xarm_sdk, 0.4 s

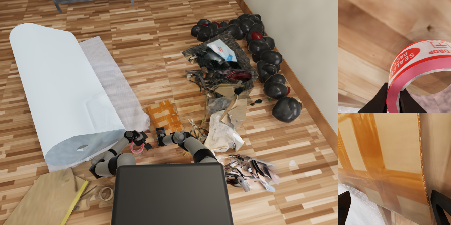R 460 47 47, 64 11 -76, -75 -11 -65, 89. L 387 191 53, -1 1 -100, -68 73 1, 12. Camera -121 2 1422, 49 -2 -87, -3 -100 1
right.set_servo_cartesian([459.6, 47.1, 47.2, -139.7, 0.7, -81.1])
right.set_gripper_position(843)
left.set_servo_cartesian([387.3, 190.7, 53.0, 179.4, -0.1, -137.2])
left.set_gripper_position(110)

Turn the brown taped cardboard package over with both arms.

right.set_servo_cartesian([453.0, 20.0, 79.2, -125.0, -0.1, -77.9])
left.set_servo_cartesian([388.3, 191.1, 48.2, 179.5, 0.1, -137.2])
left.set_gripper_position(0)
